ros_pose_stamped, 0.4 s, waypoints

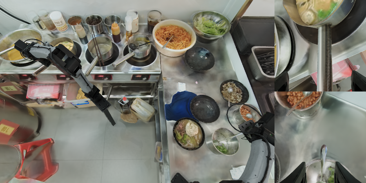R 418 -409 203, 48 -16 -86, -35 -94 -3, 35. L -71 814 175, 22 56 -80, 23 -82 -52, 78. Camera -88 -91 965, 31 31 -90, 70 -72 0
right_pose: {position: {x: 0.4184, y: -0.4090, z: 0.2026}, orientation: {x: 0.949, y: -0.177, z: 0.260, w: 0.034}}
right_gripper: {position: 0.0353}
left_pose: {position: {x: -0.0708, y: 0.8144, z: 0.1754}, orientation: {x: -0.944, y: -0.080, z: -0.140, w: 0.287}}
left_gripper: {position: 0.0775}

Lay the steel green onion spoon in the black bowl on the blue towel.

right_pose: {position: {x: 0.4363, y: -0.4215, z: 0.1313}, orientation: {x: 0.914, y: -0.207, z: 0.339, w: 0.082}}
right_gripper: {position: 0.0356}
left_pose: {position: {x: -0.0708, y: 0.8144, z: 0.1753}, orientation: {x: -0.944, y: -0.080, z: -0.139, w: 0.287}}
left_gripper: {position: 0.0776}
